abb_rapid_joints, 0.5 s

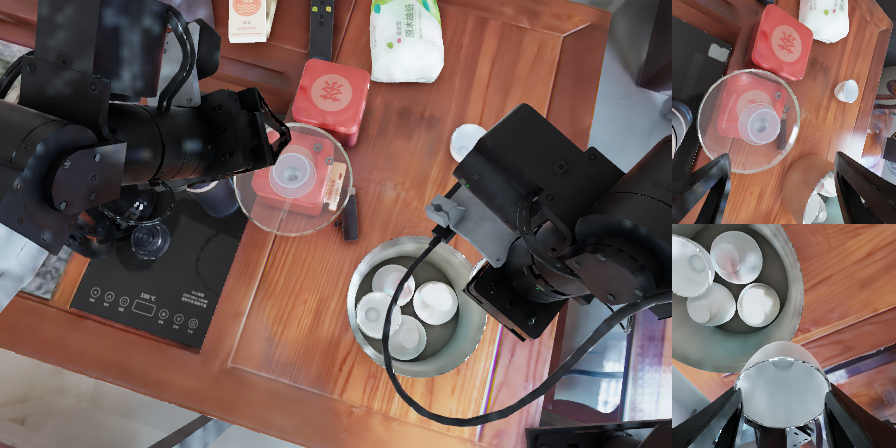R joints 38 93 85 -84 0 -6, 214 -139 172, -3 -2 -100, 70 -71 -1, 53. L joints -22 94 86 -50 16 -32, 366 110 208, 35 -45 -82, -1 -88 48, 71. Camera 173 38 630, 24 -2 -97, -6 -100 1
T_ROB_R: MoveAbsJ [38.4,92.6,84.8,-84.4,-0.1,-6.0], vmax, fine, tool0;
T_ROB_R: g_MoveTo 53.5;
T_ROB_L: MoveAbsJ [-22.1,94.4,85.6,-49.9,16.4,-31.7], vmax, fine, tool0;
T_ROB_L: g_MoveTo 71.4;

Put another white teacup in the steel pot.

T_ROB_R: MoveAbsJ [47.7,91.4,86.5,-84.5,-1.2,4.7], vmax, fine, tool0;
T_ROB_R: g_MoveTo 47.0;
T_ROB_L: g_MoveTo 71.6;
